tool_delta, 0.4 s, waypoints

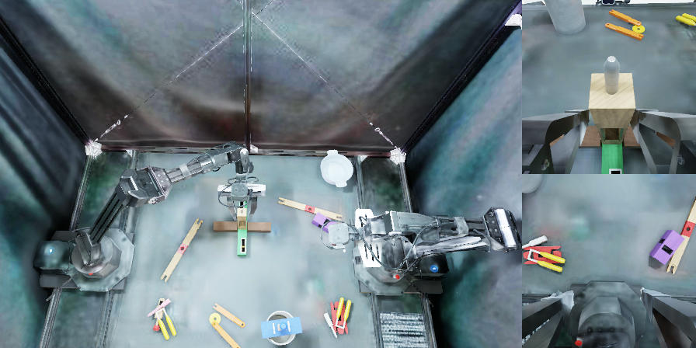R 294 978 251, -14 99 0, -2 -1 100, 61. L -21 1106 377, 1 66 -75, -100 2 0, 39. Camera 1228, 3 90 43, 100 -3 0

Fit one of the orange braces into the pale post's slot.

R545480518497506511488 L498505472500500499501
